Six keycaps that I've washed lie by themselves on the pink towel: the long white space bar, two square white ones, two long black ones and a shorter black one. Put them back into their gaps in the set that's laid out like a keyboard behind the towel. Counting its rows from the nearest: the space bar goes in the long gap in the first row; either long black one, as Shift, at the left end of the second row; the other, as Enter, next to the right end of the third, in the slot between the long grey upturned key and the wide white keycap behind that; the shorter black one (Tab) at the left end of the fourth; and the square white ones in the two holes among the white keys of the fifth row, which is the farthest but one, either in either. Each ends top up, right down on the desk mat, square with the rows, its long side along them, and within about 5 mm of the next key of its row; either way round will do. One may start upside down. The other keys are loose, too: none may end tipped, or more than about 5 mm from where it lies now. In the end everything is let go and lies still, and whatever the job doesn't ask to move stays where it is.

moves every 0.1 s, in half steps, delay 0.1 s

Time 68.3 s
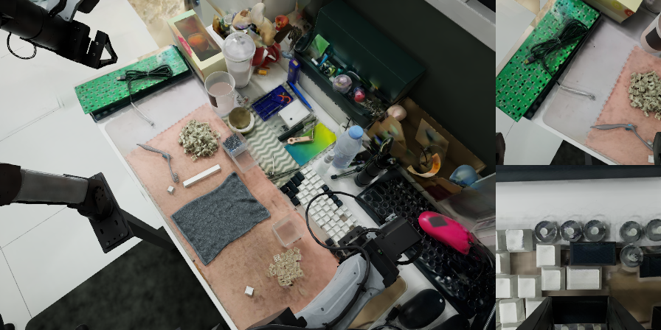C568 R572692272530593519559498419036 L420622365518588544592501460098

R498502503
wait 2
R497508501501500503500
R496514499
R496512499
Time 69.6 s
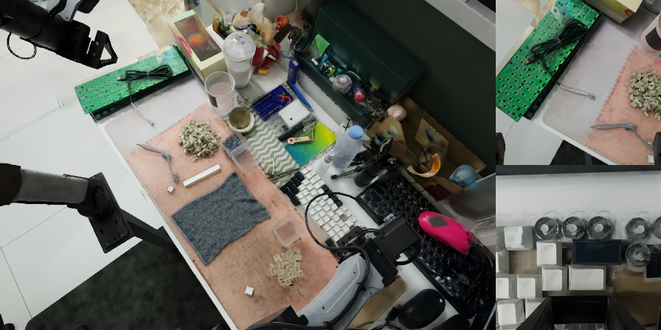C568 R571693272529594520559499419036 L420622365518588544592501460098

hold
hold
hold
hold
R500500500499500502514
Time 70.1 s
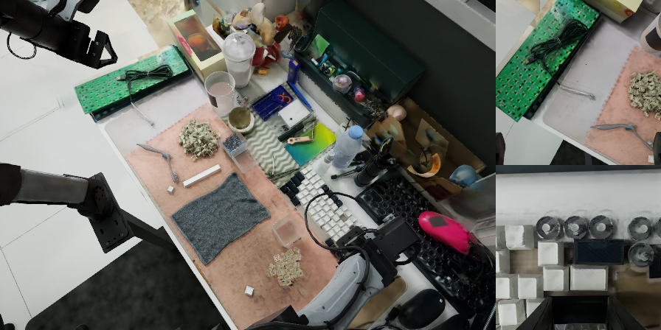C568 R571693272528594520559499419035 L420622365518588544592501460098

hold
R502498501500500500496
R502494501500500500491
R502494501
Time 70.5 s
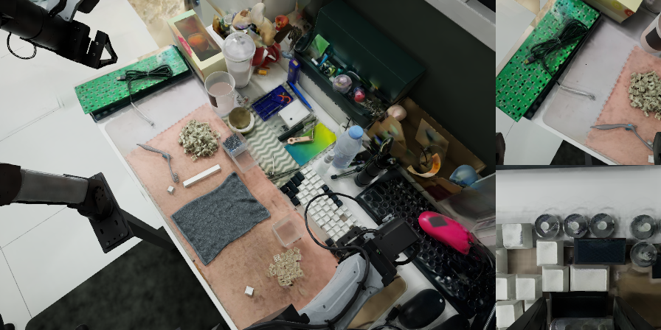C568 R571694272528594520559499419041 L420622365518588544592501460098

R502492501
R502492501
R502494501
R502494501
R502494501
R502492501
R502492501
R508466506503500495500
R515440510508500488500
R518412512511500483500
R522384514514500478500
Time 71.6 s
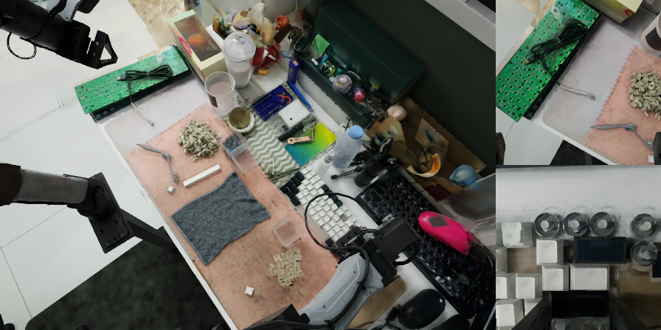C568 R570694272528594520559499419039 L420622365518588544592501460098

R486360524513496480500
R447350532511492483500
R405380545508488488500
R371420554506486492500
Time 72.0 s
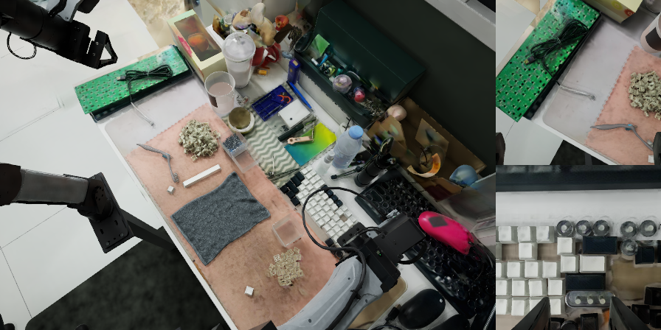C568 R567680274532592524561500421039 L420622365518588544592501460098

R354458550499486497500
R357472542497488498500
R364468539499490494500
R366464536500490493500
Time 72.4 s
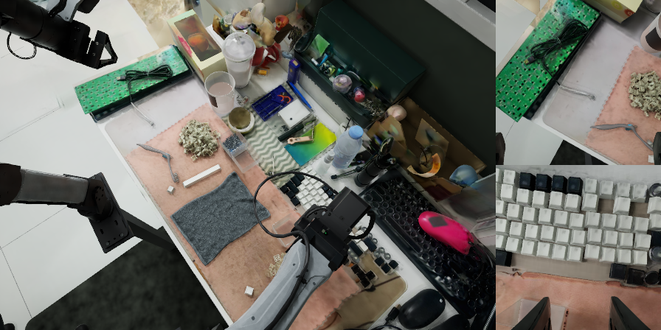C568 R542677284527592527570501429039 L420622365518588544592501460098

R368462537500492493500
R368466537500492493500
R367470534499494494500
R368472533499494494500
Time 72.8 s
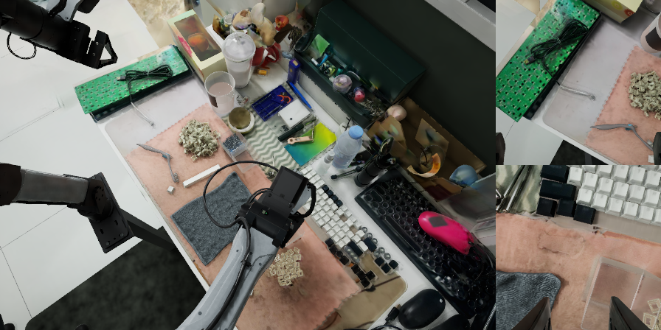C568 R518676292523593528578500437039 L420622365518588544592501460098

R370470534500494493500
R370468534500494493500
R370466537503494492500
R374464546506494492500
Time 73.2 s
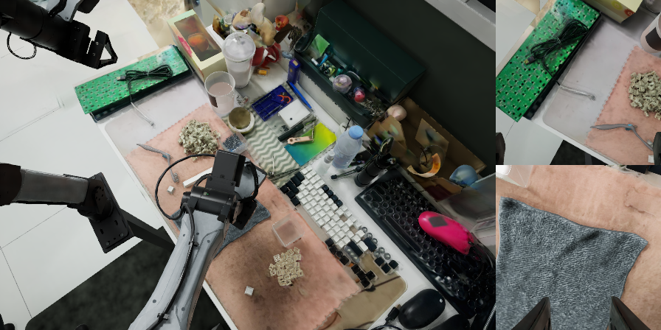C568 R493676298519595525583497445039 L420622365518588544592501460098

R375464554507494493500
R375476552503494495500
R376492550502494494500
R376504550503494495500
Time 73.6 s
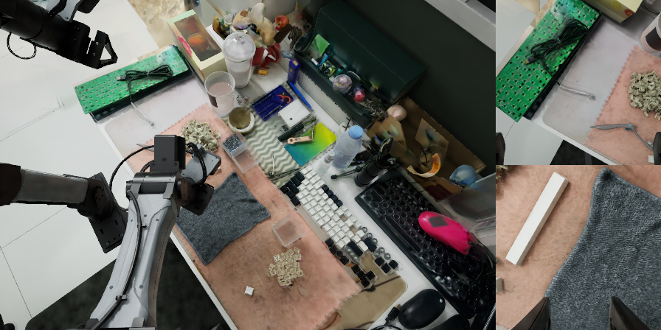C568 R469675305517595526588497453039 L420622365518588544592501460098

R403530542503496495500
R431552531503496495500
R467548524504500493500
R488538514504502493500
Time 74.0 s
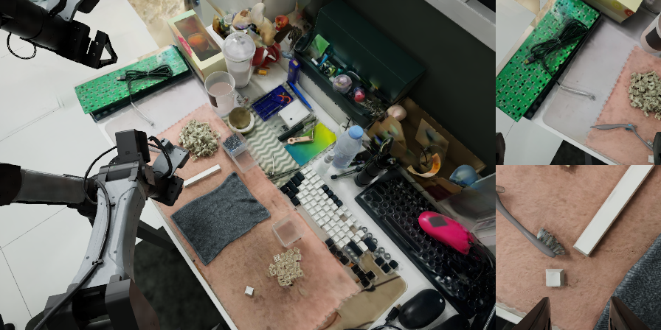C568 R452683311515596525591497458039 L420622365518588544592501460098

R498518503504504493500
R501506498503502492500
R501498498503502492500
R500496500503500492500
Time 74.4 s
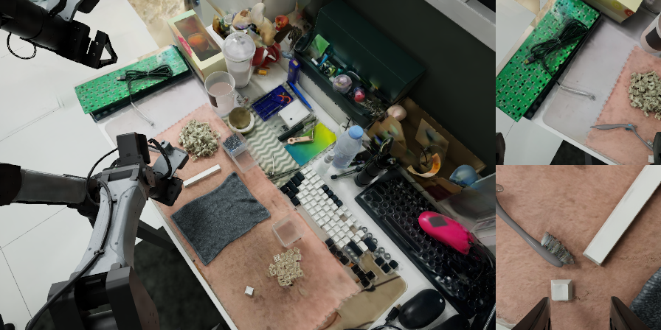C568 R452687312515595526590497457039 L420622365518588544592501460098

R500498500503500492500
R488504507506500494496
R478510512509500494500
R473514511507502493500
R483512503504502493500
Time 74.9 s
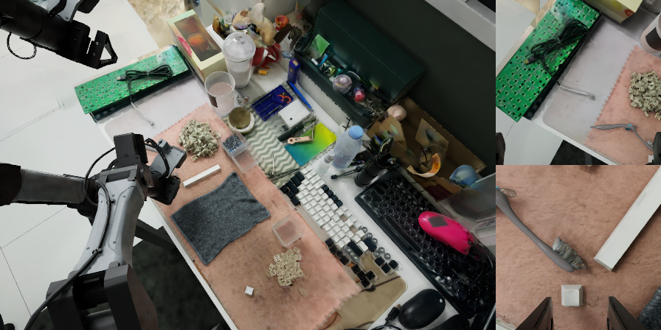C568 R449688313515595529591499458036 L420622365518588544592501460098

R496510502506502494500
R503510502509502494500
R504510498509502494500
R504508498509502494500
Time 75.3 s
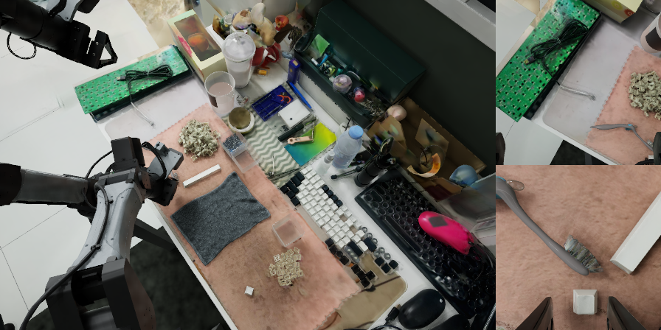C568 R448692314514594531590500457036 L420622365518588544592501460098

R503504499511502495500
R502500501512502493500
R503494499509502494500
R502490497506502494500
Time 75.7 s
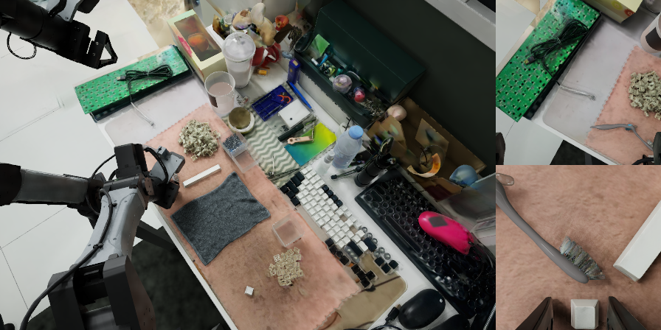C568 R448695314515593534590502457036 L420622365518588544592501460098

R502490494505502496500
R502492494503502495500
R502492494
R502492494
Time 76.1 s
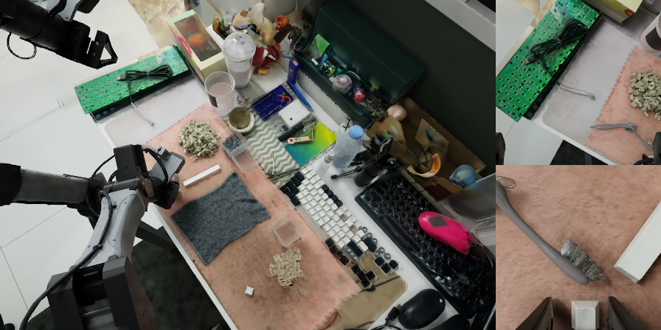C568 R448695314515592536590502457036 L420622365518588544592501460098

R503490495
R502492494
R502492497
R501490496
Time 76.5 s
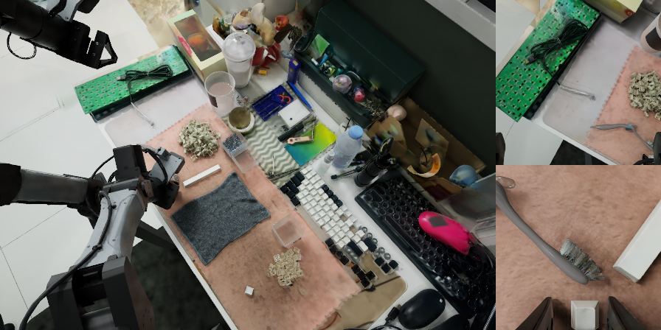C568 R448695314515592536590502457036 L420622365518588544592501460098

R501490496
R502490497
R502490497
R501490496
R501490496
R501492496
R501492496
R501490496
R502490497
R501490496
R501490496
R502490497
R501490496
R501490496
R502490497
R501490496
R501490496502500497495
R502490497502500497495
R499490497501500498493
R498490496503500499493
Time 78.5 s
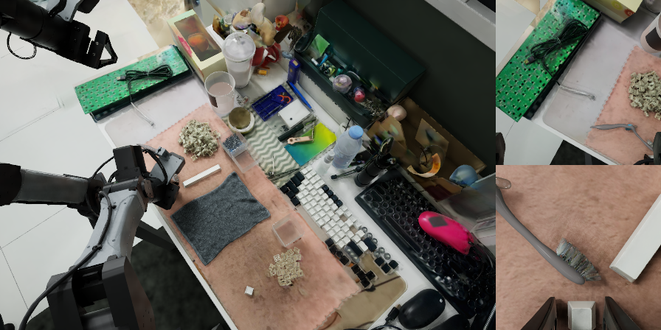C568 R448695314517592536590501456030 L420622365518588544592501460098

R497490498503500499493
R497490498503500499493
R494490498502500501493
R494490498502500501493
